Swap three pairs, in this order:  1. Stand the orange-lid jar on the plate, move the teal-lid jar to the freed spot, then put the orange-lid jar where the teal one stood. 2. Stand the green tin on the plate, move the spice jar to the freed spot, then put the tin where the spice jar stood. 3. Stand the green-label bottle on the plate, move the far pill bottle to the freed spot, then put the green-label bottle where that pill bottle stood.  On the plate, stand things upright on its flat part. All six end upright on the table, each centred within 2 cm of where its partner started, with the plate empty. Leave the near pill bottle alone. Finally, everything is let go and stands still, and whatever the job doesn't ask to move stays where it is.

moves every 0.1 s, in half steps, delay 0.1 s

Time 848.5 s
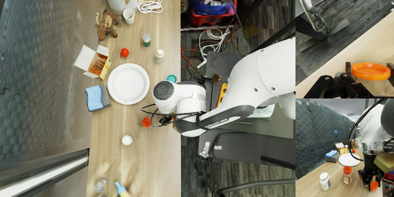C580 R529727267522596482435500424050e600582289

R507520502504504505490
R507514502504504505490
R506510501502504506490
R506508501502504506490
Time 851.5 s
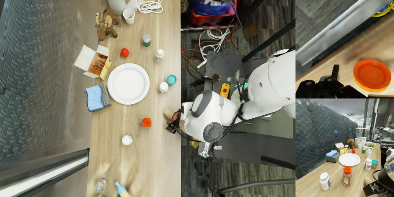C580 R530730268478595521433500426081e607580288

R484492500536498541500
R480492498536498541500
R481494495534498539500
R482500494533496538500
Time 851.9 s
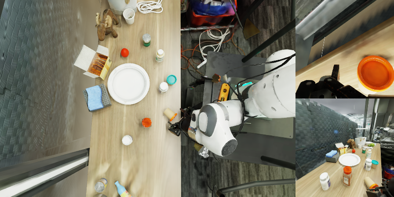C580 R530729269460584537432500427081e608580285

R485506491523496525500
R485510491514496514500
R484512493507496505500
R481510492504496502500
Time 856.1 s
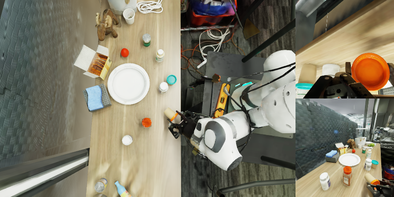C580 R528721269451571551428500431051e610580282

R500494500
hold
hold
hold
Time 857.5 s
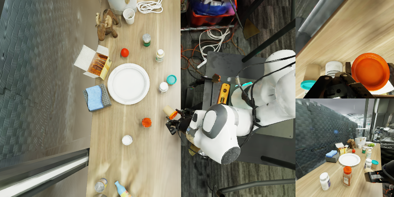C580 R525712270463584540420493440051e621577290

R472496510448522483490
R469496510449522485490
R465498511450522486490
R460498511452522485490
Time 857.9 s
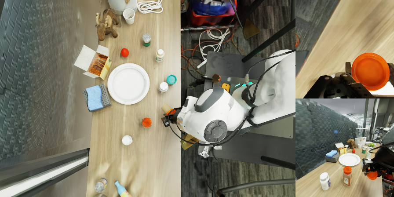C580 R523711271475594523414489451051e622577293

R456498510452522485490
R452498508453522487490
R448502509456524487490
R446506513457524486490
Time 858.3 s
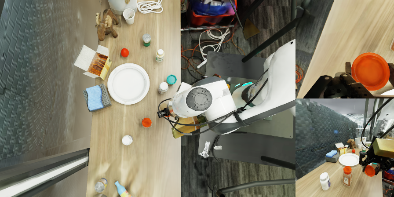C580 R520710272486599496407486466051e621577296

R447512517458524483490
R445512518458524480490
R444514520460524479490
R442514521460524479490
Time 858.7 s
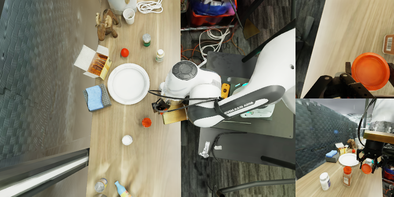C580 R517710272491597475403486478051e617578296

R442518524460524479490
R441522529460526479490
R444538533466524481490
R448550537473520483490
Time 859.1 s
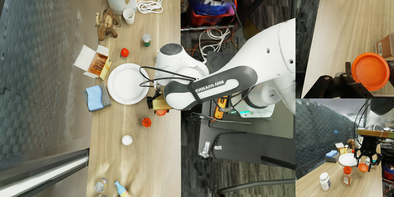C580 R513710272497587450401492493051e607580294

R454558535480516485490
R460558533487514487490
R466554531494510489490
R471548528500508490490
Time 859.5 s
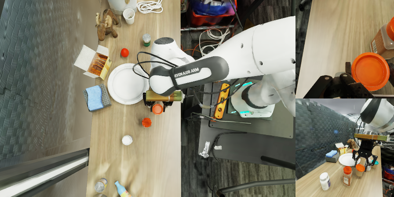C580 R509714273498580440400497500051e598583291

R476542525502506493490
R479538525503506495490
R480538524503504495490
R483538524503504495490
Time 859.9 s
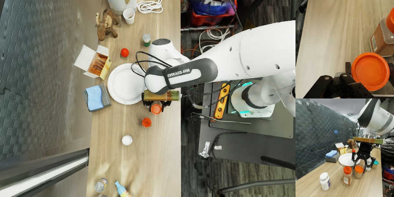C580 R508718274498579439400498500051e593585289

R483534524503506495490
R483528524503506495490
R485524525503506495490
R483520527503506495490
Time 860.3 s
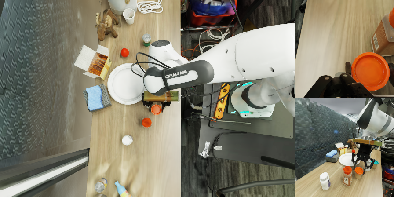C580 R508720273499579439400499500051e591586289

R483520527503506495490
R485520525503506495490
R486518521503504495490
R490514513
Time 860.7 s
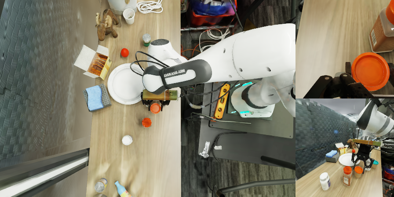C580 R507721275498579439400499501051e590586289

R494508505500502497524
R497502500502502499524
R500500497502502499524
R503498497500502500518
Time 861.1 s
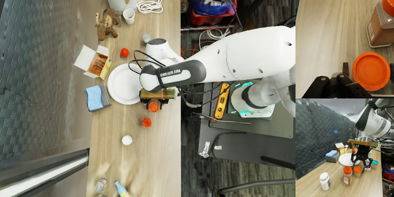C580 R505723277499580440400500502061e588588288

R503498500500502500509
hold
hold
hold
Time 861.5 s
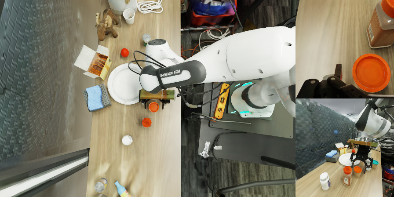C580 R505723276499580440400501503075e588588288

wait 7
R503472500
R501446502
R501410517505490503500
R504384533509482505500
R506388552513472507500
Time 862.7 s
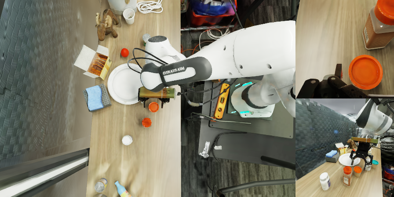C580 R504719277498580440400500503075e590586289

R505402563513468507500
R502434576516464507500
R499458588518462506500
R497480595519458505500
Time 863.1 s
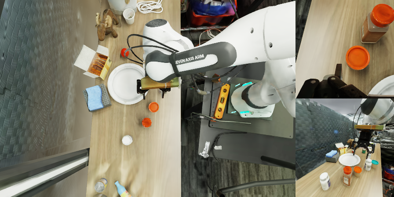C580 R504703287500584446401493489075e601582295

R495492599519456505500
R492500602521456506500
R489506604522454505500
R488510605522454505500
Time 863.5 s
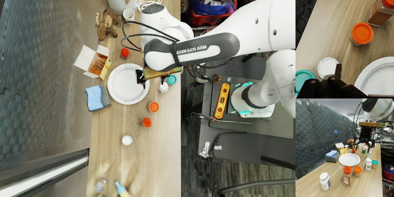C580 R504700299502588453404488473075e601582296

R486512607523454502500
R486512607523454502500
R484512608523454502500
R486510609523456502500
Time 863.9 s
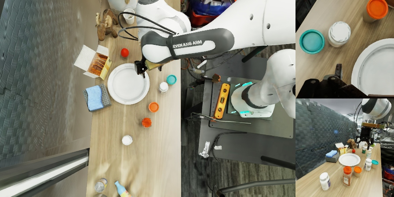C580 R502700315504593464413486453075e598583297

R486510609523456502500
R484510611524456504500
R484510611524454504500
R481510613525456505500
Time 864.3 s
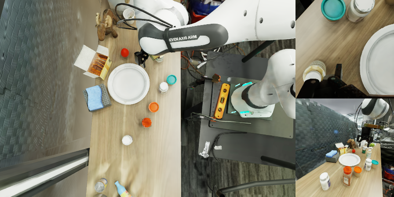C580 R501700329505596473424486437075e595584298

R479510614525456505500
R478514616526456507500
R478516616526456507500
R478522613526456507500
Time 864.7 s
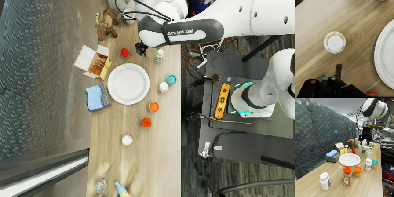C580 R499700343503599483438489423075e593585300

R478526610527456504500
R483524584521466501500
R484532572517470499500
R482536564516474497500
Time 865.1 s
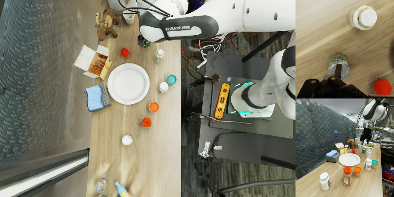C580 R498702356499600492451493413075e590587301

R482540561514476499500
R483536552513480497500
R483536539510484497500
R481536528507488497500
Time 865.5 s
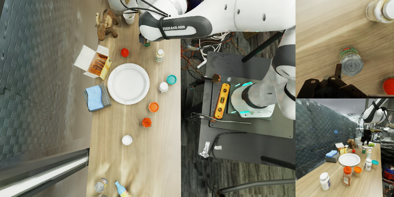C580 R498705362499600496457496410075e587588302

R481534521506488498500
R480532519506490498500
R481532518504490499500
R481532518503490497500
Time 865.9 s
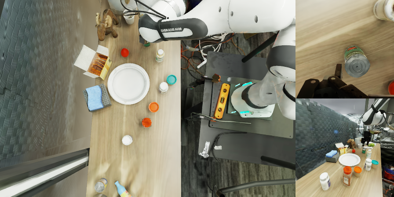C580 R498709365499600499459498409075e585590302

R483532517503490497500
R481528515503492497500
R482522512503492497500
R480516511502492499500
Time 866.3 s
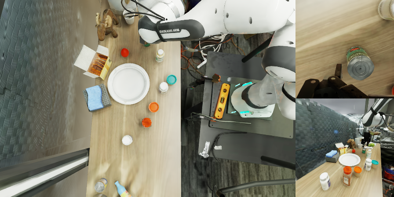C580 R498712366499600499460499408075e583591303

R480514511502492499500
R480512511502492499500
R482512509502494499500
R483512508
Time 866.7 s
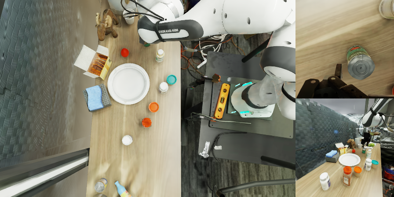C580 R497712366499600499461499408075e582591303

R489510506
R494506502
hold
hold
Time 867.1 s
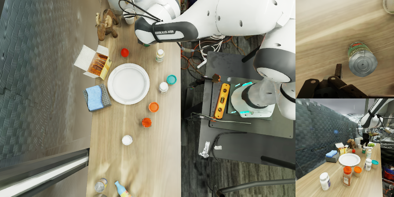C580 R495714367500600500463500407075e580593303

R503494497
R505496496
R505496496
R505496496
R505496496
R505496496
R505496496
R507516499
R507536502
R508556504
R505568506
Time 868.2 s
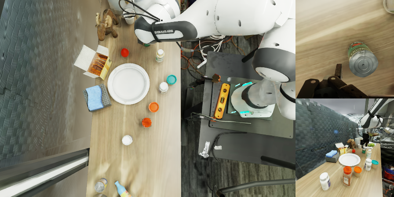C580 R496715367500600499463499407075e579594303

R501560507
R496544508506498501500
R495528509507498502500
R493516508505498503500
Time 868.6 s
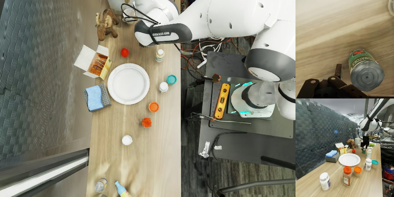C580 R497722367501600498463498407075e577596304

R495512509505500503500
R496512508
R498512507
R500510503503500500460
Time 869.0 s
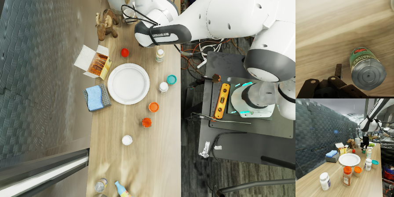C580 R496722367500600499463499407075e576596304

R501508502502500499460
R500504500500500500460
R500500500500500500460
R500498500500500500460
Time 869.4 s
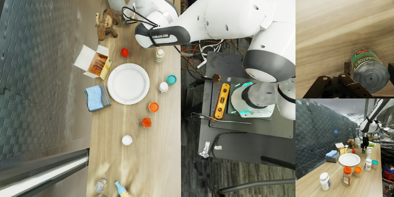C580 R496724368500600500463500407054e576597304

R500498500500500500460
R500486500500500500460
R500474500500500500460
R500452500500500500460
